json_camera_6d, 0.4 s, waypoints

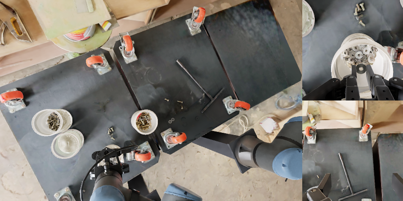R 462 -141 388, -42 -38 82, 87 -42 25, 88. L -158 251 636, -22 7 97, 97 -9 22, 18. Camera 829, 22 -7 -97
{"right": {"position": [0.462, -0.141, 0.388], "rotation": [-0.247, -0.823, -0.512, 0.872, -0.419, 0.253], "gripper": 0.088}, "left": {"position": [-0.158, 0.251, 0.636], "rotation": [-0.105, -0.993, 0.053, 0.970, -0.091, 0.225], "gripper": 0.018}}

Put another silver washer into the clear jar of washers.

{"right": {"position": [0.462, -0.141, 0.388], "rotation": [-0.247, -0.823, -0.512, 0.872, -0.419, 0.253], "gripper": 0.088}, "left": {"position": [-0.164, 0.253, 0.662], "rotation": [-0.106, -0.993, 0.055, 0.970, -0.091, 0.225], "gripper": 0.000}}
